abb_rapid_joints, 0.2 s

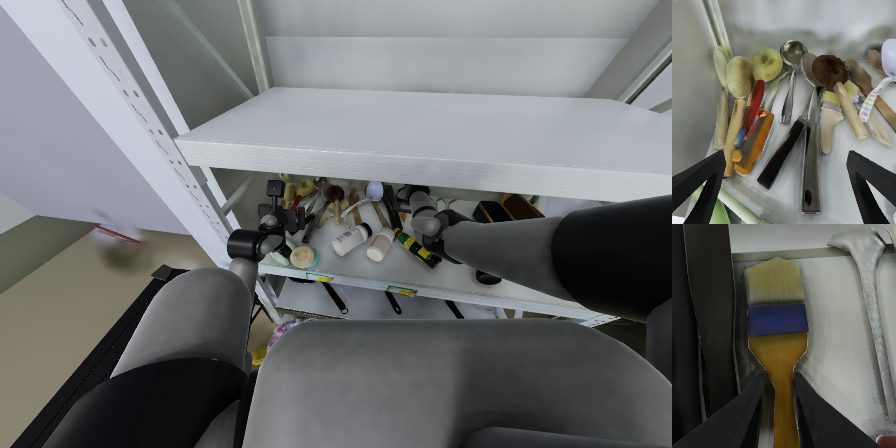R joints -35 -14 33 -44 -19 36 1, 708 -246 12, 63 -15 -76, -24 -97 0, 23. L joints 21 23 9 -150 23 56 1, 523 205 158, 90 -14 -41, -14 -99 1, 89. Torso joints 600. Base. Camera 65 59 563, 70 -1 -72, -1 -100 0
T_ROB_R: MoveAbsJ [-35.4,-14.3,32.7,-43.6,-18.7,36.1,0.9], vmax, fine, tool0;
T_ROB_R: g_MoveTo 22.6;
T_ROB_L: MoveAbsJ [21.4,22.8,9.0,-149.6,23.0,56.1,0.9], vmax, fine, tool0;
T_ROB_L: g_MoveTo 89.3;
Set_torso [600.0];
Set_base [0.0,0.0,0.0];

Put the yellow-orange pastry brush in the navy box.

T_ROB_R: MoveAbsJ [-35.6,-14.3,32.7,-43.2,-18.5,36.1,1.0], vmax, fine, tool0;
T_ROB_R: g_MoveTo 15.2;
